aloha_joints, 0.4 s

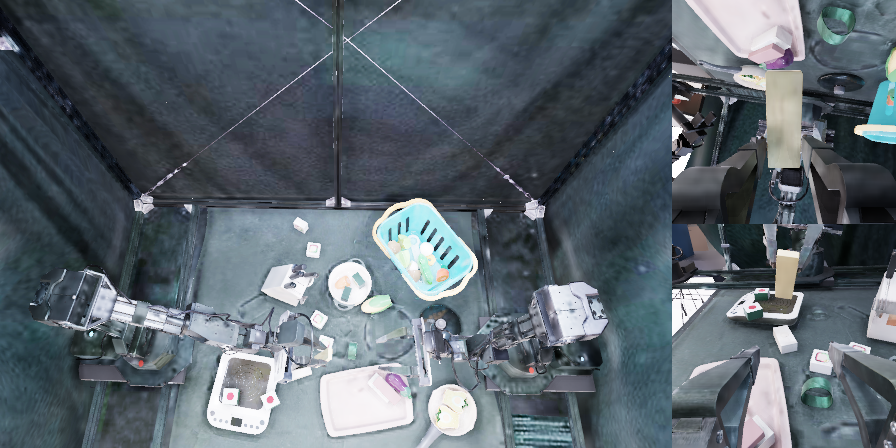R joints 7 1 74 3 -73 -1, -32 -111 147, -7 99 -7, 100 7 0, 52. L joints -5 -8 45 -6 -10 -5, -42 27 182, -8 -88 -47, 99 -1 -15, 26. Camera -228 -11 1269, 43 1 -90, 2 -100 0
[-0.096, -0.147, 0.793, -0.100, -0.167, -0.082, 0.50, 0.118, 0.024, 1.297, 0.056, -1.269, -0.013, 1.00]

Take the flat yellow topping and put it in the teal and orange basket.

[-0.079, -0.009, 0.813, -0.106, -0.627, -0.003, 0.26, 0.138, 0.002, 1.266, 0.124, -1.259, -0.040, 1.00]
